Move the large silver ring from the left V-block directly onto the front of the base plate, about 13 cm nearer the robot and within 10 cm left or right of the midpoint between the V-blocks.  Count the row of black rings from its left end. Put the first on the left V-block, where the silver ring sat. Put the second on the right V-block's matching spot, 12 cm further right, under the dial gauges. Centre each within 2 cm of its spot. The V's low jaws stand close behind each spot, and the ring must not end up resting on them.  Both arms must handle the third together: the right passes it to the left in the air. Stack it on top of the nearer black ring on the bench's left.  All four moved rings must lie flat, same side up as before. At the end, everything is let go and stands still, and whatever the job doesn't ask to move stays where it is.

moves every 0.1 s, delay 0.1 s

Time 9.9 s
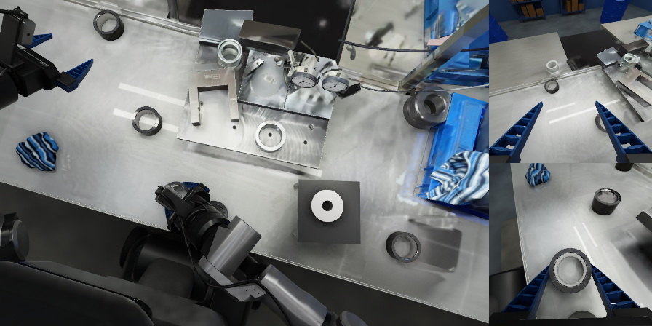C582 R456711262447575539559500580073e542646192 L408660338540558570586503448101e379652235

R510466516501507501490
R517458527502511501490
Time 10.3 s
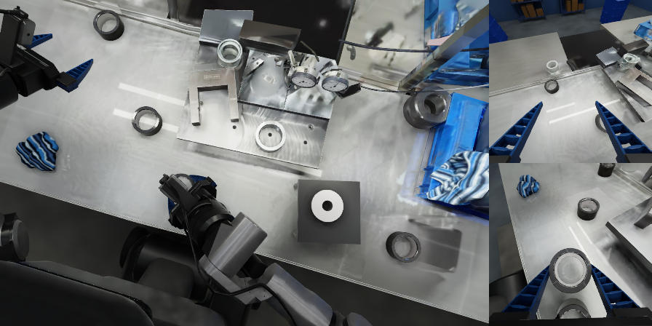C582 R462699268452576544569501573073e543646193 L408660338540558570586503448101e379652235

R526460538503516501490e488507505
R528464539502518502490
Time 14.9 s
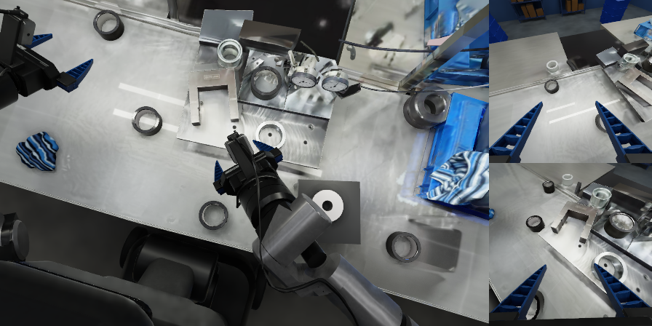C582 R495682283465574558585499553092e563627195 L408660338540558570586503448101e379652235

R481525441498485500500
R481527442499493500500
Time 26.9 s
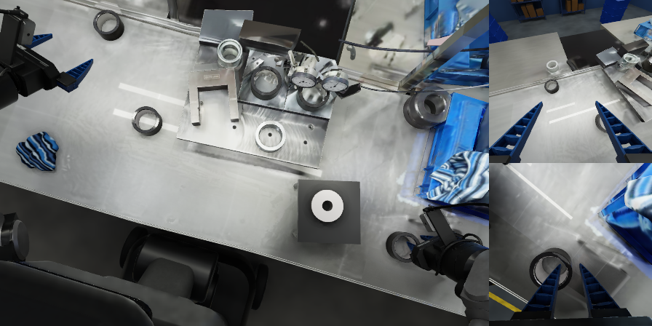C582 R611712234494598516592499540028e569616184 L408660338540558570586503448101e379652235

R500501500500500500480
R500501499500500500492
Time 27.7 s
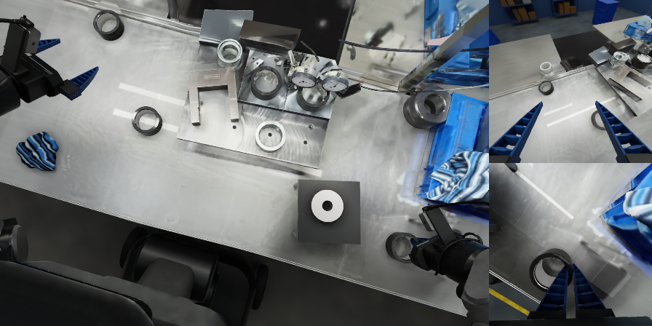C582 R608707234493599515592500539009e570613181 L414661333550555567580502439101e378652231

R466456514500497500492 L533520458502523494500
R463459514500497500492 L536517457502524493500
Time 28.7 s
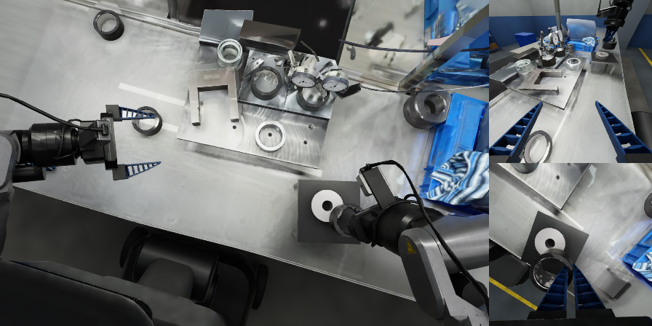C582 R563679252493599514591500541009e575596180 L454677290593534516516501401101e375650217

R443497528502497501492 L523514472
R444499528502497501492e497525541 L516509481
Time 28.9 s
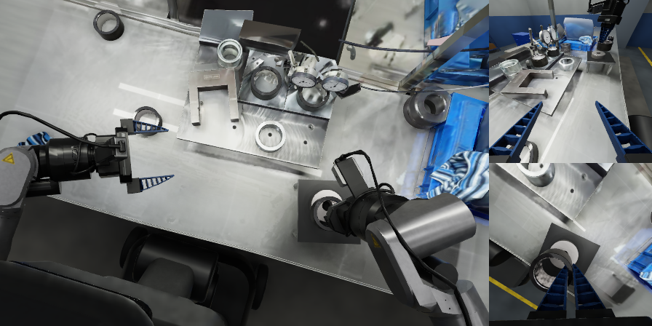C582 R552678257494599514591500542009e575600187 L460680284593534515516501401101e375650212

R443501527502497500492e493523546 L508504492
R444502527502496500492 L503501497e492496501
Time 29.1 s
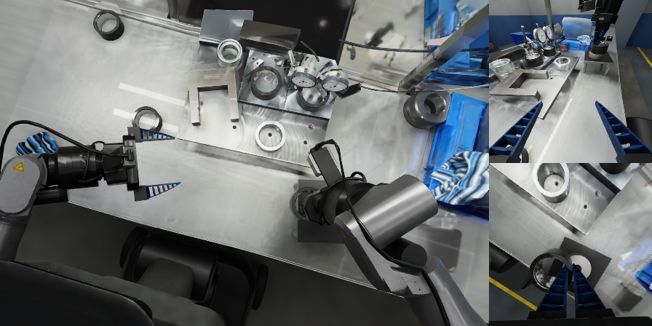C582 R540679261493599514591500542009e574606195 L463681280593534515515500401101e376650210

R442503526501496501492 Le489496504
R443505526
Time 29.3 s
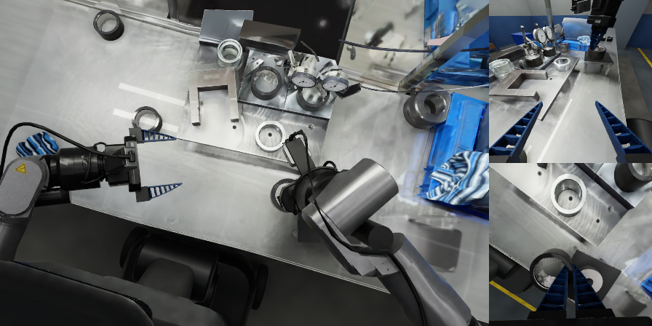C582 R529680266493599515590500544009e571612205 L463682280593534515516500401101e375649210

R444505526e480504555
R446505525501497499492e477499554
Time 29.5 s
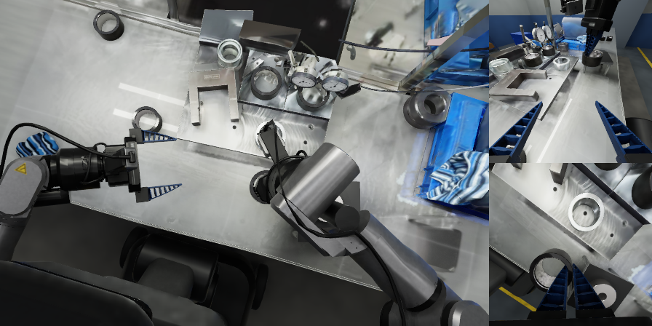C582 R517682271492599514590501544009e566616215 L463682280593534515516500401101e374649210

R446505526502496499492
R445505525501497500492
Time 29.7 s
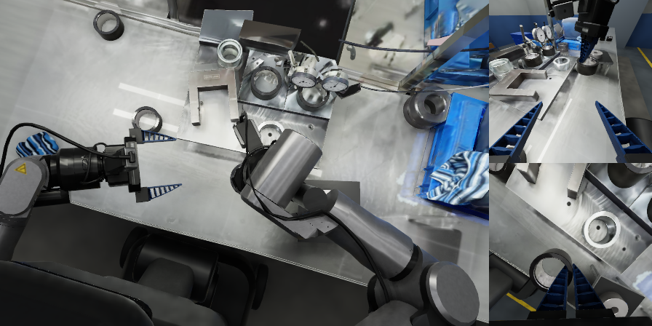C582 R506684276493599515589500545009e561617226 L463682280593534515516500401101e374649210

R447505522e464500543 Le493497503
R450504523501498500492 Le492497503
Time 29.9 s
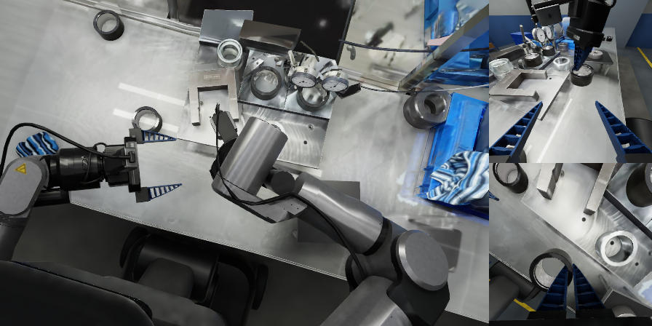C582 R495686280492599514589500546009e553618235 L463681280593534515516500401101e374649210

R462502518
R473501512
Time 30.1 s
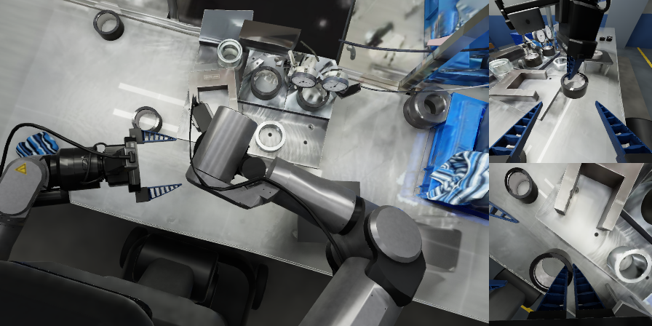C582 R485687284492599515588500547009e546619242 L463682280593534515516500401101e373648211

R488501507e492490512
R496499503e500489507
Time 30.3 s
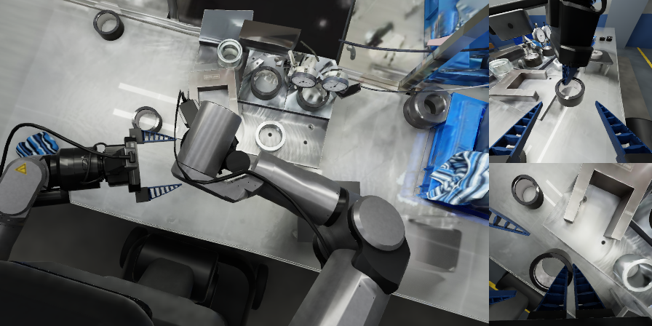C582 R481687286492599514588500547009e542619244 L463682280593534515516500401101e373648211

R502498502
R500498502
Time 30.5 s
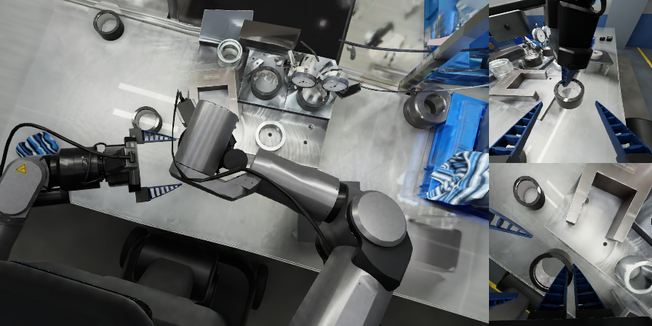C582 R481687286492599514588500548009e542617246 L463682280593534515516500401101e373648211

R500498502
R500498502
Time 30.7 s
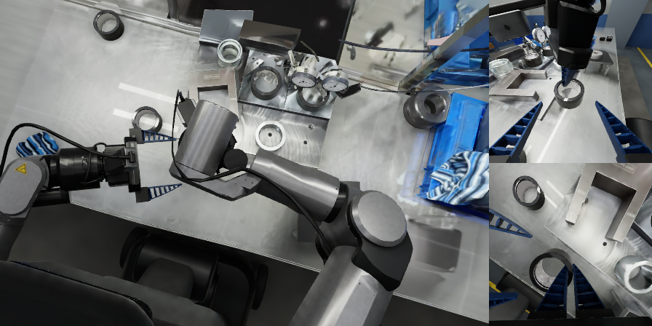C582 R481687286492599515588500548009e542617246 L463682280593534515516500401101e373648211

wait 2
L508503501
L517507503
L524510504
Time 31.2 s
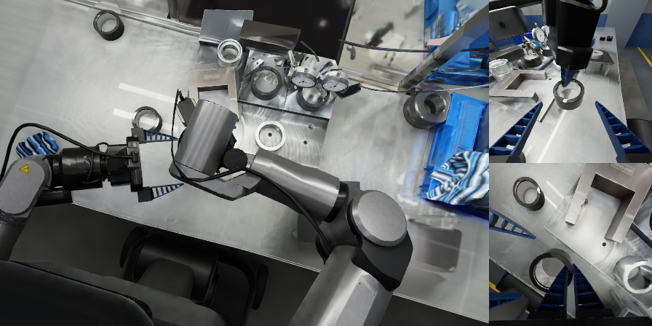C582 R481687286492599515588500548009e542617246 L465682281593534515516501401101e374649212

L527511504
L523508503
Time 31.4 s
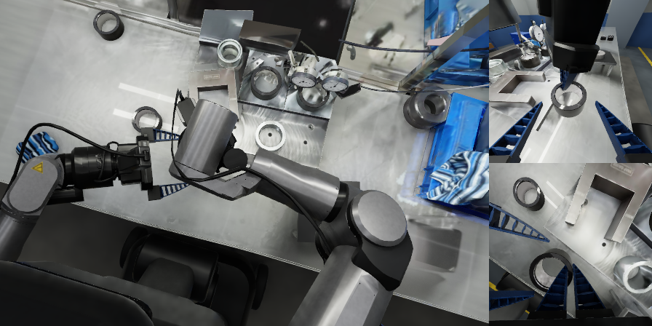C582 R481687286492599515588500548009e542617246 L470685282593534515516501401101e377651214

L518506502e502502511
L509504502500500500460e495499509
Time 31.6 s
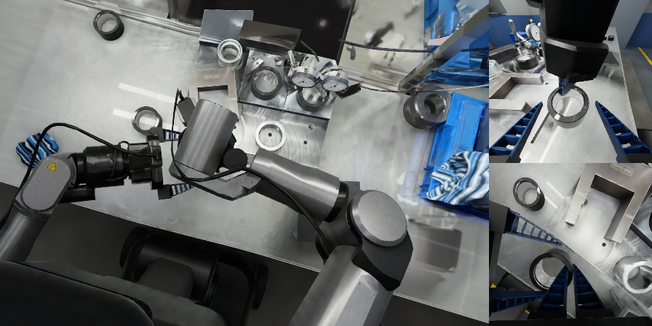C582 R481687286492599515588500548009e542617246 L475686282593534515516500401101e379652215

L502503499500501500460
L500501500500500500460
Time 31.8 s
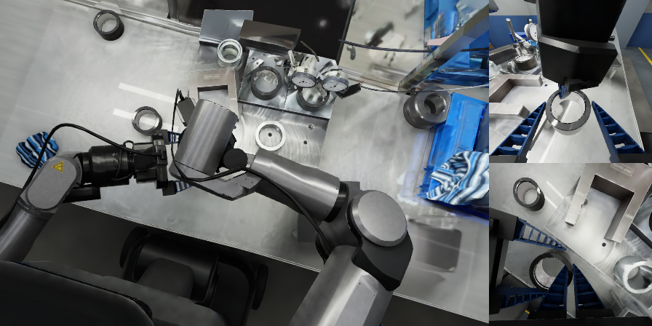C582 R481687286492599515588500548009e542617246 L476686282593534515516501401080e378652217

L500501499500500500460
L499501499500500500460
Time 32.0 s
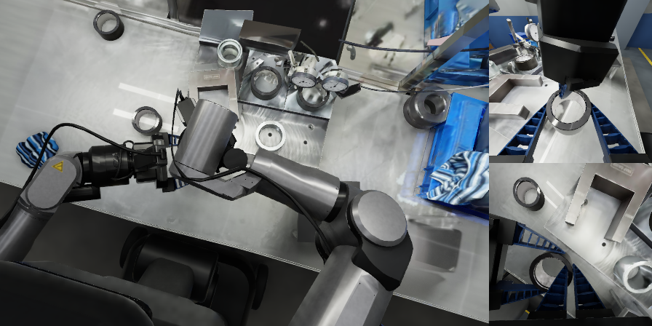C582 R481687286492599515588500548009e542617246 L476686283593534515516500401074e378652217

L499501499500500500460
R500500500500499500521
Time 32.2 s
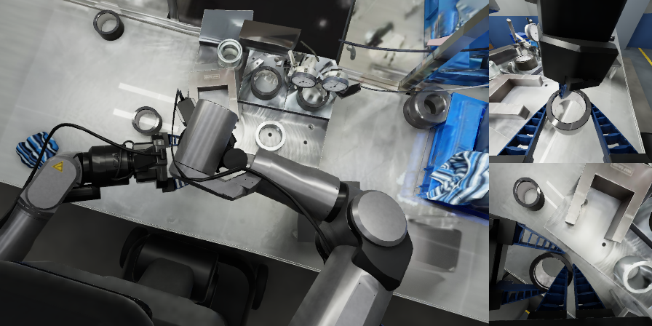C582 R481687286492599515588500548009e542617246 L476686283593533515516501401074e378652217

R500500500500499500521
R501500499500500500515e502491504
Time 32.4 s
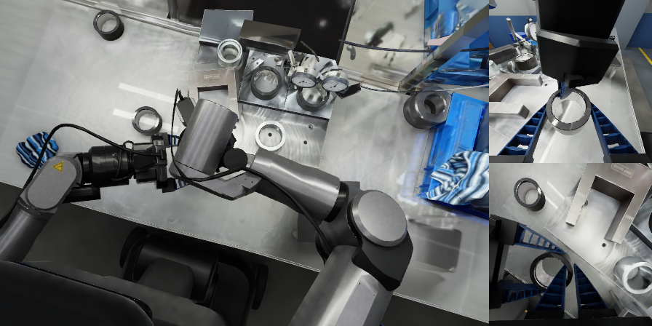C582 R480687287492599515588500548021e542616246 L476687282593534515516500401074e378652217

R501501498e502491503
R502501499
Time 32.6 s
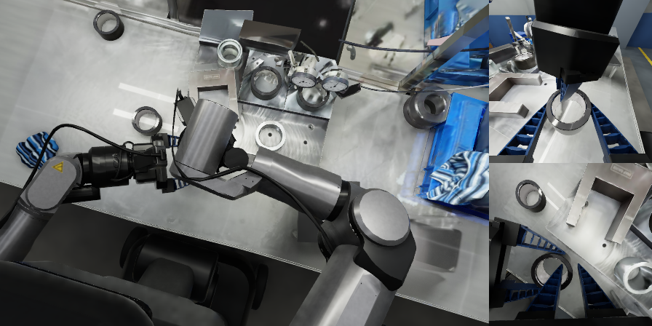C582 R480686287491598515588500548028e543615246 L476687282593534515516500401074e378652217

hold
hold
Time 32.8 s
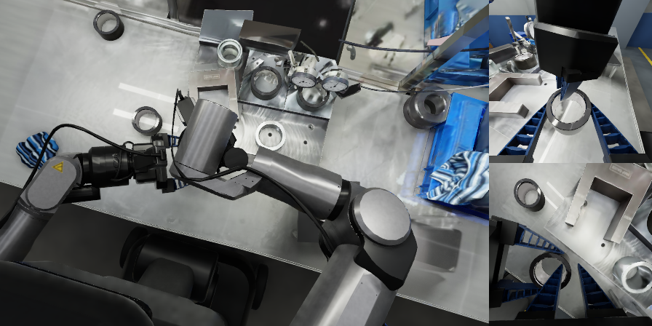C582 R481686287492598515588499548028e543615247 L476687282593534515516500401074e378652217

hold
hold
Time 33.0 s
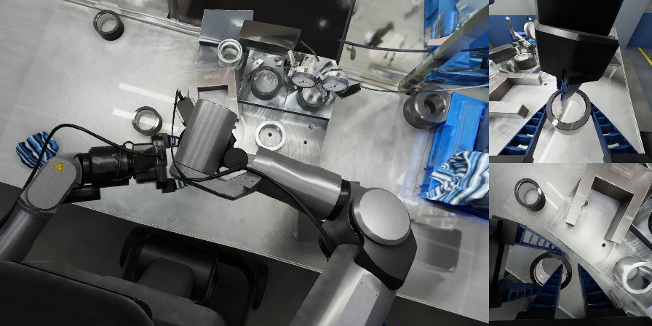C582 R480687286492599515588500548028e543615247 L476687282593534515516500401074e378652217

hold
hold
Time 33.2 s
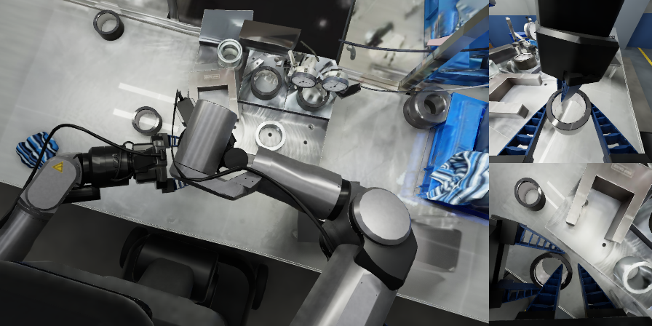C582 R480687286492599515588500548028e543614247 L476687282593534515516500401074e378652217

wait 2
R501490498
R502479497
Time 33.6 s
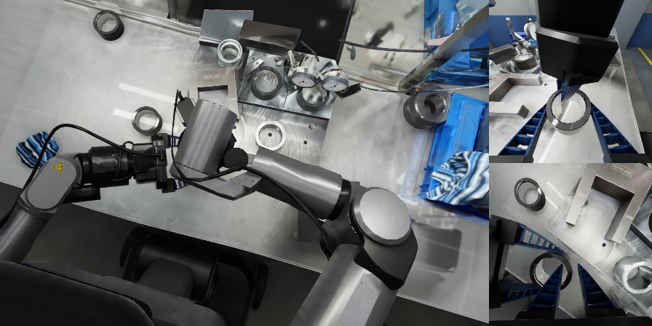C582 R481686286492599515588500548028e543614247 L476687282593534515516500401074e378652217

R515471497
R528470496e528466493
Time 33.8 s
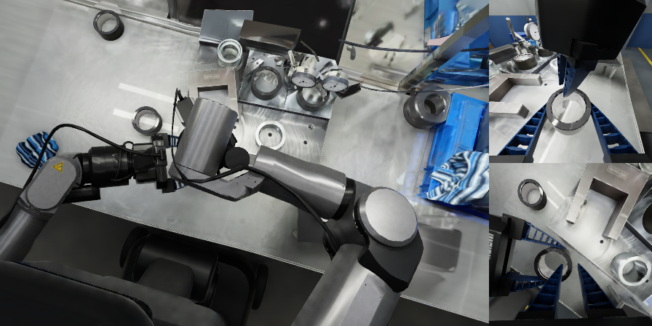C582 R482681285492599514588500548028e545611247 L476687282593534515516500401074e378652217

R541479496e535464484 L493495507e489496509
R550487498 L485490513e485494514
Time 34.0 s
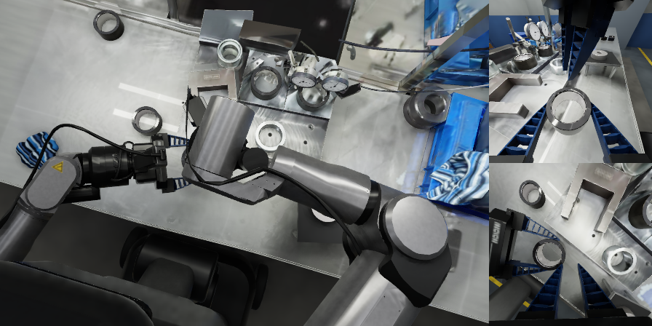C582 R488676284491599514588501548028e551605244 L475686282593534515515500401074e377651218

R540494496 L472486523500502501490
R526496497 L463483528500503501490
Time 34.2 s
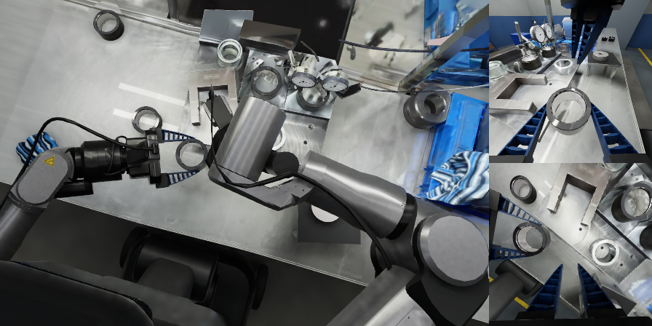C582 R498674283492599515587500549028e558600240 L471684285593533514514500401074e373650221

R511498498e508482495 L456490537501502501490
R504499500e503481501 L455498536
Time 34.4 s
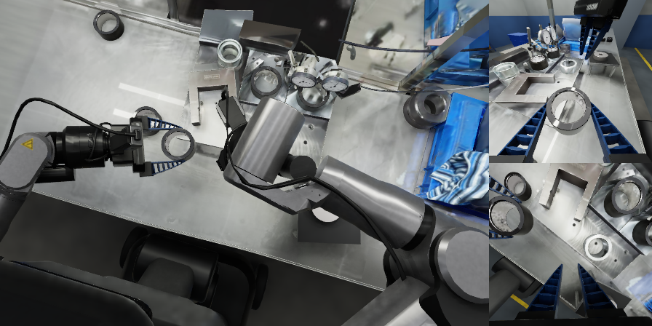C582 R502673282492599515588500548028e561598237 L463680292594534511512500401074e369648226

R502499501 L455510537500501501490
L457518535500502500490
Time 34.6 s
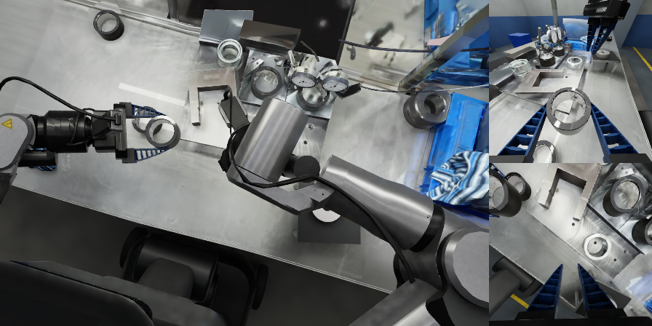C582 R503673283492599515588500548028e561595237 L454681299594534510510501401074e367646232

L462528531499502500490
Re499487503 L468533527
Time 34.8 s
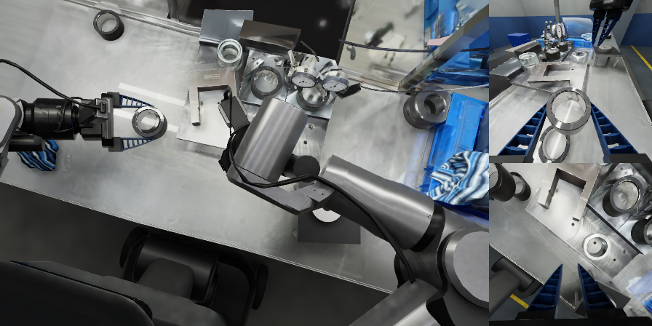C582 R503673283492599515588500548028e561594237 L445686305594534508508501400074e367645238

Re499485503 L479527518
R502499501 L487519512499500500490
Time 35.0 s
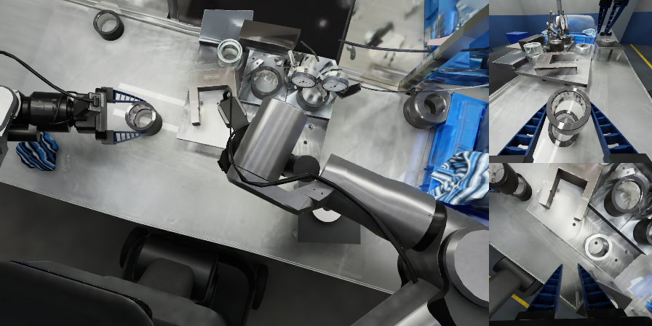C582 R503673282492599515588500548028e561592238 L439693310594534507508501400074e369644245

L495509505
L499502501
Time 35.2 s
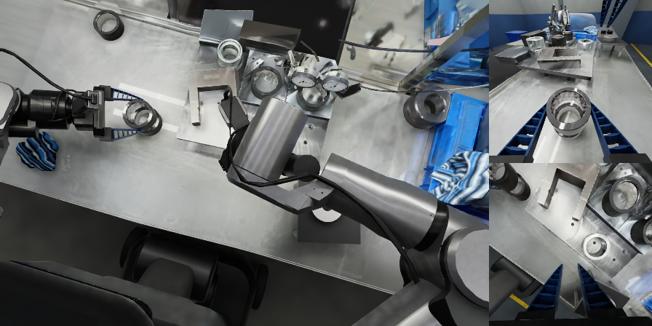C582 R503673283492599515588499548028e561591238 L437696312594534507507501400074e371644248

hold
hold
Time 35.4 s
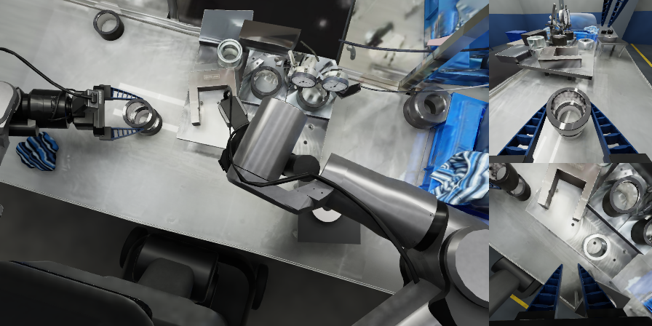C582 R503673283492599515588500548028e561591238 L437696312594534507507501400074e371644249

hold
hold
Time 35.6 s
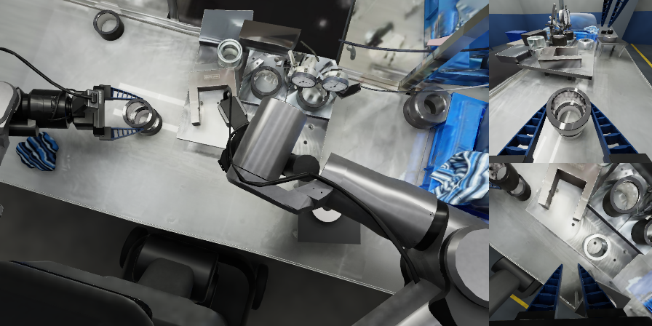C582 R503673283492599515588500548028e561591238 L437696312594534507507501400074e371644249

L501510500
L501518500
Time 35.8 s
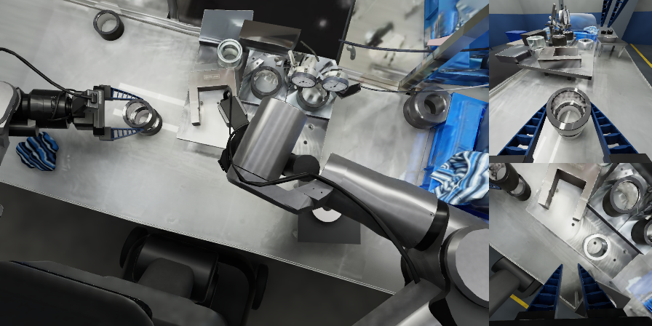C582 R503673283492599515588500548028e561591238 L437697312594534507507501400074e371644249

L501517499
L501513500
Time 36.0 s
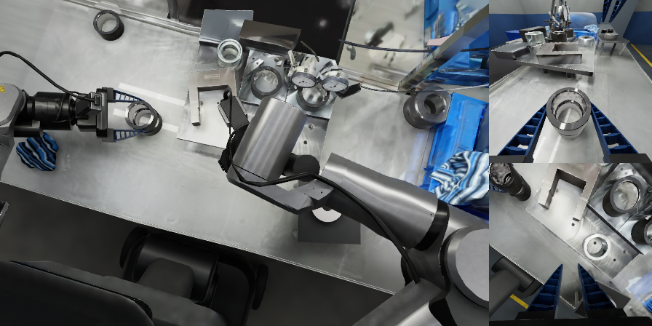C582 R503673283492599515588500548028e561591238 L437700312594534507508500400074e373644251

L501507500
Le497497503
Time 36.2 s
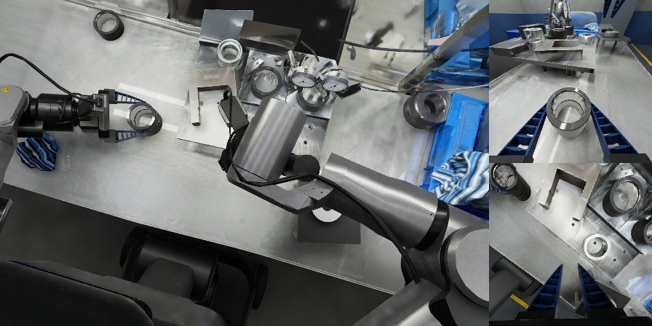C582 R503673283492599515588500548028e561591238 L437702312594534507508500400074e374644252

Le496497502
L498501500
